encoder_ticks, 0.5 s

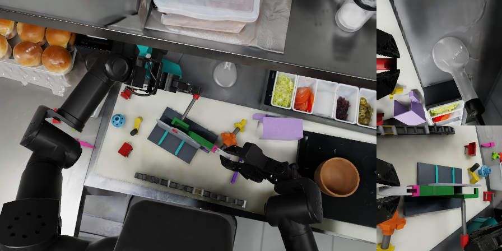R joints 12 -31 16 -129 16 43 60, 325 -91 104, 21 64 -74, 95 -31 0, 15. L joints -45 27 -37 -64 81 65 -4, 521 44 102, 20 -72 -67, -24 -69 68, 20. Camera 153 -9 1110, 23 6 -97, 23 -97 0
2179,1695,2229,575,2227,2540,2735,15,1538,2351,1621,1315,2965,2788,2004,20

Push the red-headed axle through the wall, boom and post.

2161,1706,2251,578,2236,2557,2735,0,1538,2351,1621,1315,2965,2788,2004,5
